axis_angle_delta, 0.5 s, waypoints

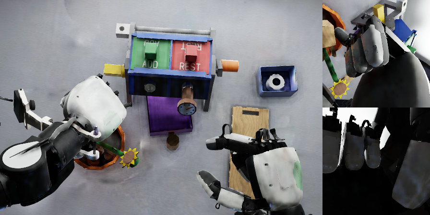R 351 -42 174, 17 98 -3, -94 16 -31, 34, tips 44 103 69, 46 44 74, 27 74 5, 40 74 -9, 51 73 -27. L 393 183 103, -27 -13 -95, 85 -50 -17, 32, tips 35 -102 70, 35 -44 71, 12 -75 5, 24 -76 -10, 38 -78 -26. Camera 229 24 890, 27 3 -96, 11 -99 0

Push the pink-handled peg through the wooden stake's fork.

right position: 0.0 0.0 0.0; rotation: 0.46 0.08 -0.88 0.1; gripper: 4.1; thumb: 0.0 0.0 0.0; index: 0.0 0.1 0.0; ring: 0.0 0.0 0.0
left position: 0.0 0.1 0.1; rotation: -0.39 -0.86 -0.32 0.5; gripper: 4.0; index: 0.0 -0.1 0.0
